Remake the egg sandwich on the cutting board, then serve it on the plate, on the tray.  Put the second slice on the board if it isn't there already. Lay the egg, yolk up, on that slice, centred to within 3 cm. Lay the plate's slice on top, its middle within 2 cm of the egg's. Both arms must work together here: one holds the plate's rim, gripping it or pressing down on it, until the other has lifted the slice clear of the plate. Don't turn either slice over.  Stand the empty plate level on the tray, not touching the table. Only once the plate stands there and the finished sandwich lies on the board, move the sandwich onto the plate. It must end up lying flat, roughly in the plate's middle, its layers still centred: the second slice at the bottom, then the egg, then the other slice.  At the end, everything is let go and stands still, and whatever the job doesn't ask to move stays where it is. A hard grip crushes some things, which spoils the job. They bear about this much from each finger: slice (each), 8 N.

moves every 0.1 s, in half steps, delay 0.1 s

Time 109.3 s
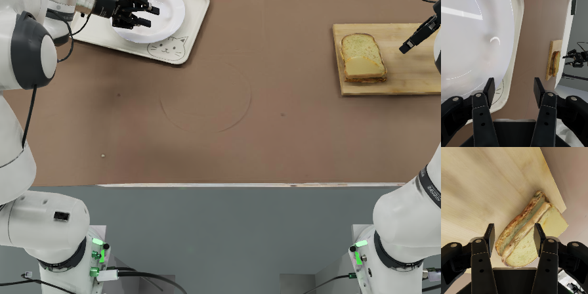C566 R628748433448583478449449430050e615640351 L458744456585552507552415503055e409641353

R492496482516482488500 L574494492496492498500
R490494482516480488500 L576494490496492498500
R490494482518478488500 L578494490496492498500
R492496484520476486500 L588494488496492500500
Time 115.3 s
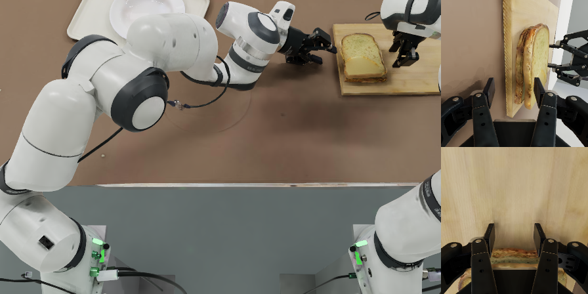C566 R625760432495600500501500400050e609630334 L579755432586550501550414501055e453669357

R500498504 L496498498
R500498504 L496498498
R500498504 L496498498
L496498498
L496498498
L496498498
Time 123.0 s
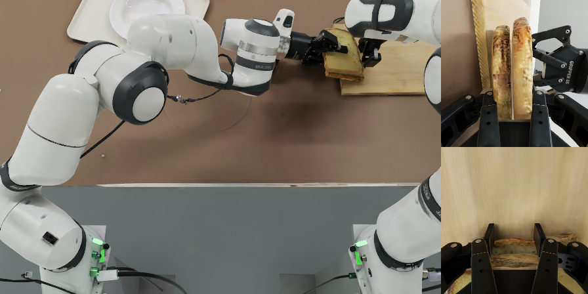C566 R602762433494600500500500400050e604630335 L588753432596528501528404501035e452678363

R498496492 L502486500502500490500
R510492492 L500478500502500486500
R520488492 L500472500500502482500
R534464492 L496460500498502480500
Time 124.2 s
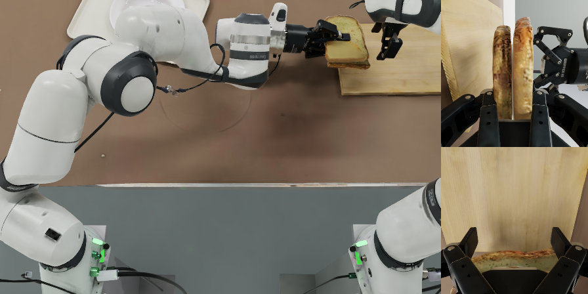C566 R609744433494600501500501400087e608627324 L587739433599511501511401500036e447674365

R540452498 L482490494
R538456498 L484498494
R538458498 L486502496
R536458498 L488502498
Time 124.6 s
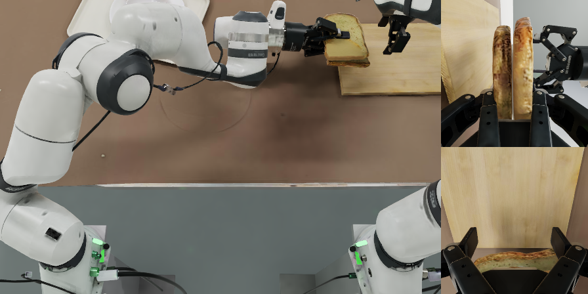C566 R611739433494600501500501400087e610626322 L586738432599511501511401500036e446672365

R536460498 L488502498
R534464498 L490500498
R534464496 L492498498
R534466496 L496498498
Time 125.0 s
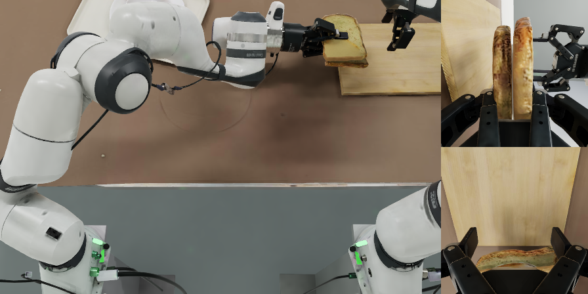C566 R612736433494600501499501400087e610626321 L585738432599511501511401500036e446672365

R534468496
R532474496
R530478496
R528482496
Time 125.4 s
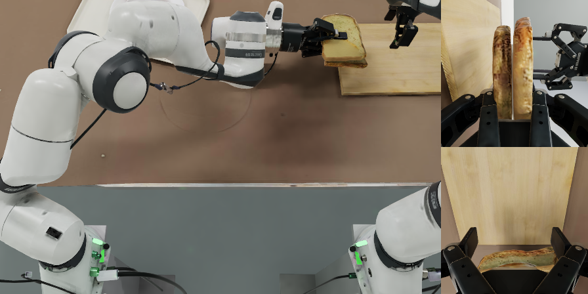C566 R613734433494600501499501400087e610626320 L584738432599511501511401500036e445671365

R526482496
R526482496
R524484498
R516490498
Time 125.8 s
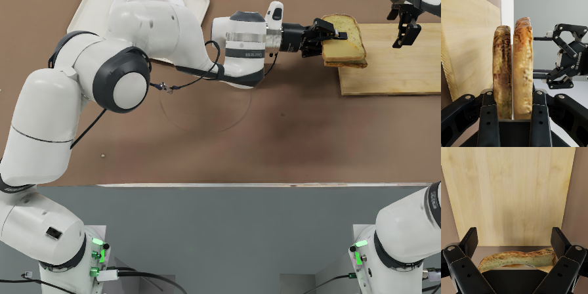C566 R615733433495600500500500400087e611626320 L584738432599511501511401500036e445671365

R506496498
hold
R496502500
R496502500
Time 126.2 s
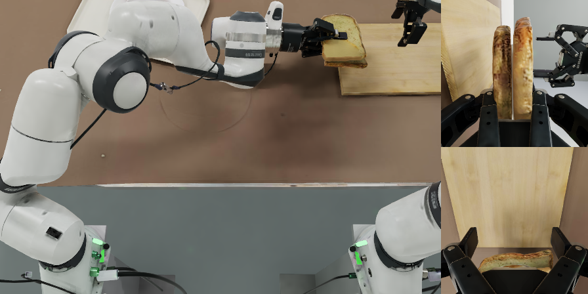C566 R616732432495600500501500400087e611626319 L584738432599511501511401500036e445671365

R496502500
R496502500
R496502500
R496502500
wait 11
L472500512
L444500520
L436500520
L416498520
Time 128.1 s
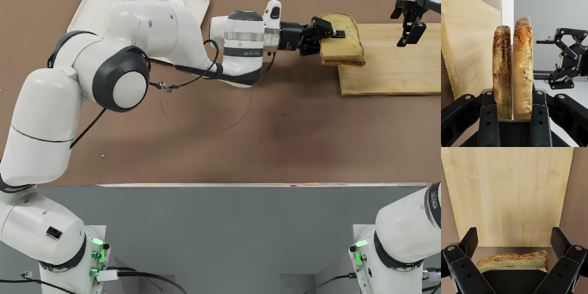C566 R616732432495600500501500400087e611626319 L581738435599511502511401500036e443671366

L402498512
L412496502
L404494498500504504500
L400494496500506506500
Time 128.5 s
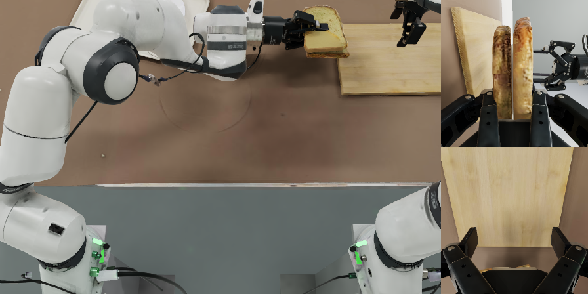C566 R616732432495600500501500400087e611626319 L570738441600509504509400500036e438669368

L412496490500506506500
L406496490500506506500
L400498490500508506500
L412500486500508506500
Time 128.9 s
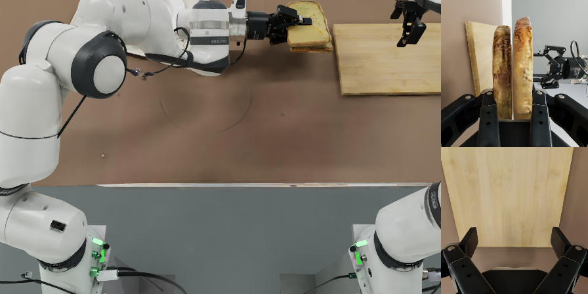C566 R616732432495600500501500400087e611626319 L560738445600508504508400500036e433665368

L404500490498508508500
L400500492498508508500
L412500488498508508500
L408498490496506506500
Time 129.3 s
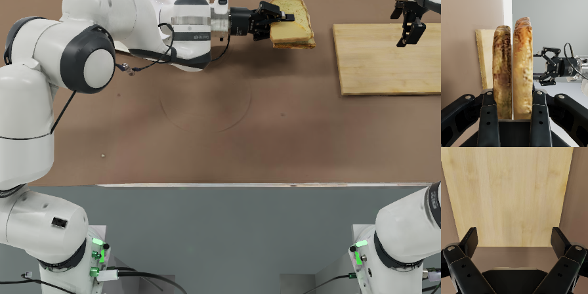C566 R616732432495600500501500400087e611626319 L548738449600508504508400499036e427662368

L402498490496506506500
L414500486496506506500
L408500488496508508500
L404500488494508508500
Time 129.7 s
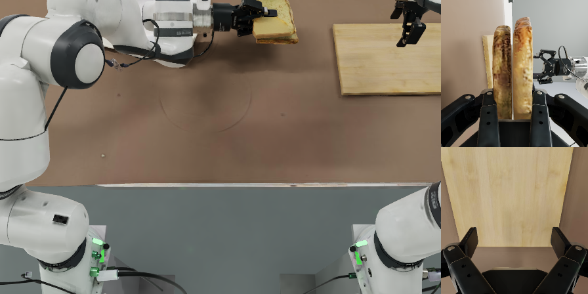C566 R616732432495600500501500400087e611626319 L537738452600508504508400498036e423660368

L416498486494508508500
L408498488492506506500
L404498490492506506500
L416498486490506506500
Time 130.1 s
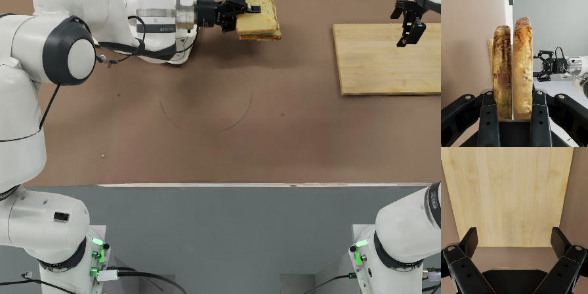C566 R616732432495600500501500400087e611626319 L526738456600508504508400497036e418659369

L410498488490506508500
L406498488490506508500
L418498484490506508500
L412498486490506506500
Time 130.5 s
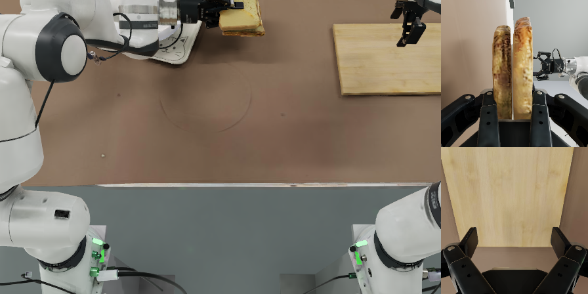C566 R616732432495600500501500400087e611626319 L514738459600509504509400497036e414658369

L408498488490508506500
L418500486490508506500
L412498490490506506500
L408498494490506506500
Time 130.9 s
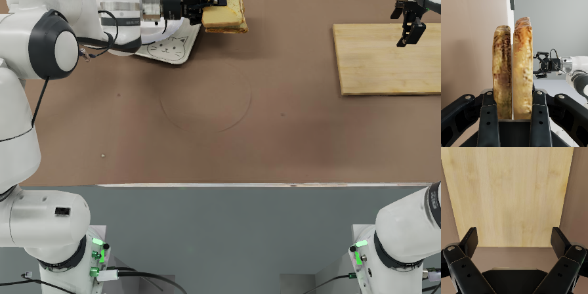C566 R616732432495600500501500400087e611626319 L503738462600509504509400496036e410658369

L422498490490506508500
L416496494490506506500
L412496498490506506500
L424496498490506506500
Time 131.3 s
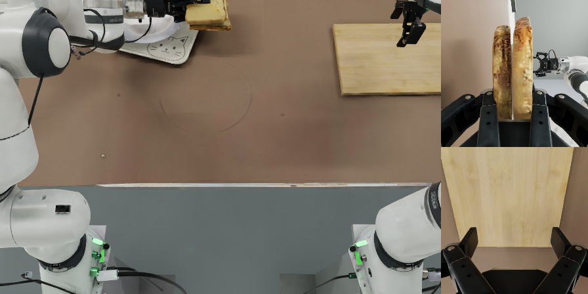C566 R616732432495600500501500400087e611626319 L491738464600509504509401496036e406658369

L418496502490506506500
L414498504490506506500
L426500500490506506500
L420504504488506504500
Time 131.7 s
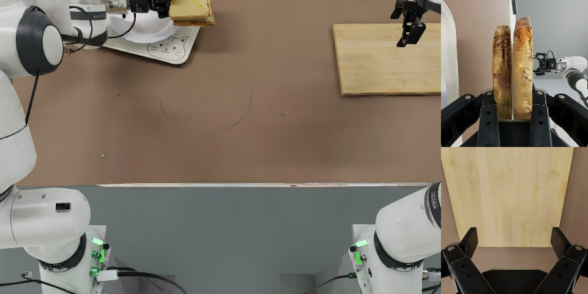C566 R616732432495600500501500400087e611626319 L480737467599510504510401496036e402658369

L414506506488506504500
L426508504488506504500
L420510508488506504500
L416510510488506504500
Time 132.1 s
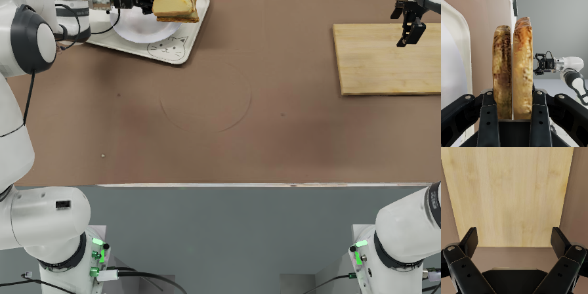C566 R616732432495600500501500400087e611626319 L469737470599511504511401496036e398660370

L426508508490506504500
L428508506490506504500
L434508504488506504500
L440510502488506504500
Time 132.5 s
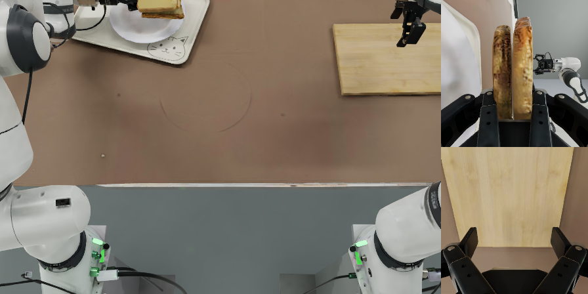C566 R616732432495600500501500400087e611626319 L459737474599511504511401496036e395662371

L446510500488506504500
L458510496488506504500
L468516494488506508500
L476522490488506512500
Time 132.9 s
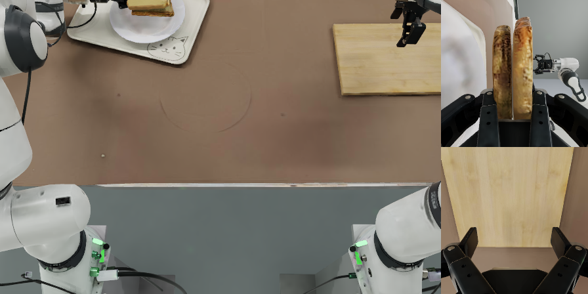C566 R616732432495600500501500400087e611626320 L453737476599512504512401496036e393664372

L480524488488506516500
L482522488488506514500
L486524490488504516500
L490528490488502518500
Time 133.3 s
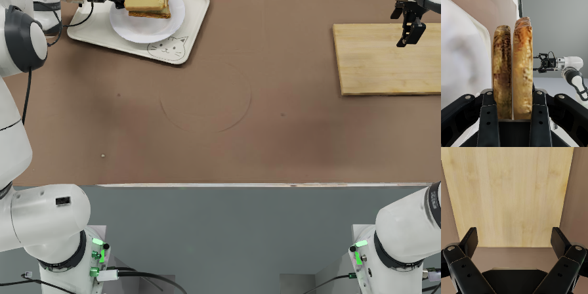C566 R616732432495600500501500400087e611626320 L451739475599515503515401495036e393664373

L494534492488502522500
L494528490488502520500
L494520490488502516500
L492514488488502512500
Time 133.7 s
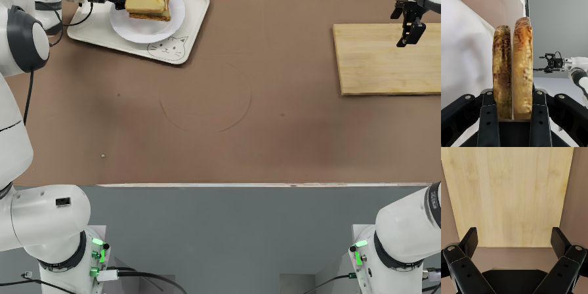C566 R616732432495600500501500400087e611626320 L452741476598520502520402496036e394664373

L488512488488502510500
L488512488488502510500
L488510488488502510500
L492506490490500508500
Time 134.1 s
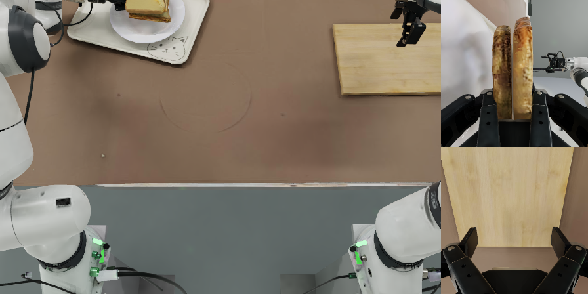C566 R616732432495600500501500400087e611626320 L451743475598522501522402498036e394664373

L496502492494500506500
L498500494
L500498494
L500498496
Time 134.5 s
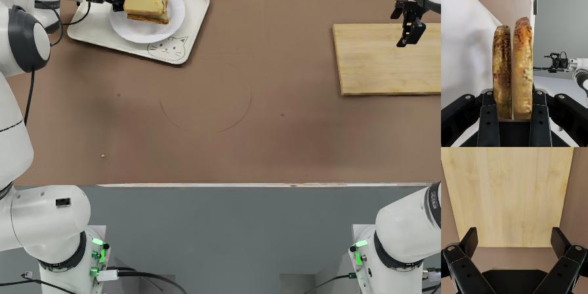C566 R616732432495600500501500400087e611626320 L450743475597525500525403501036e394664373

L500500496
L500502494
L500502494
L500502496
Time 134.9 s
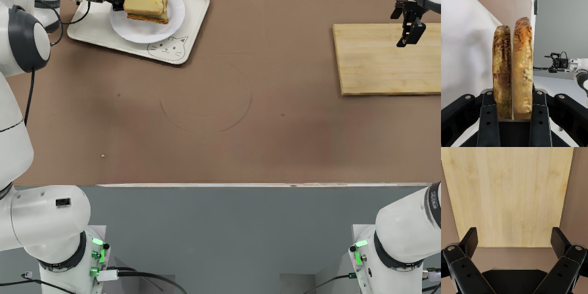C566 R616732432495600500501500400087e611626320 L450743475597525500525403501036e394664372

hold
hold
hold
hold
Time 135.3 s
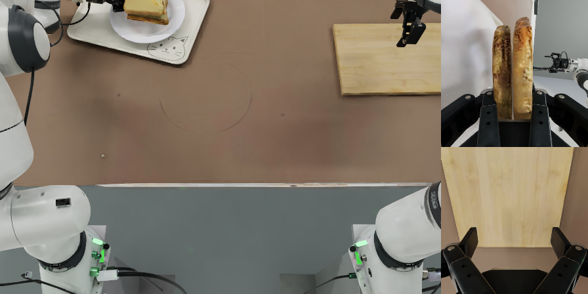C566 R616732432495600500501500400087e611626320 L450743474597525500525403501036e394663372

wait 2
L500506500502500504500
L502514500502500510500
L504520500502500514500
L506522498500500516500
L506522496500502518500
L504522496500502518500
